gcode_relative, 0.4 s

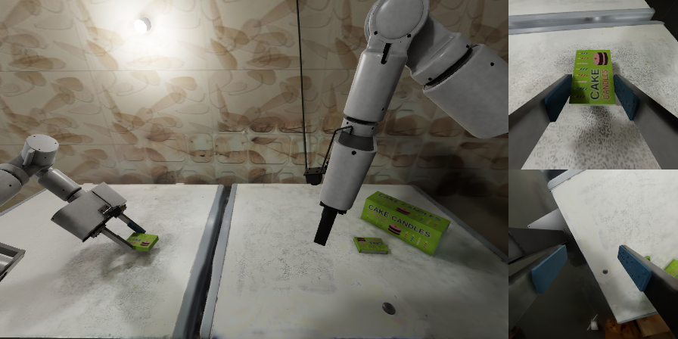R 368 -127 236, 6 11 -99, 91 -42 0, 67. L 536 355 43, -11 -71 -69, -99 14 1, 51. Base. Camera 50 1 504, 90 0 -44, 0 -100 -1

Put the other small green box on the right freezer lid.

T1 G91 G1 X10.9 Y-4.8 Z-5.8 A0.7 B0.3 C2.5 S67.2
T2 G91 G1 X-0.1 Y-1.0 Z-0.7 A0.0 B0.0 C0.0 S48.8
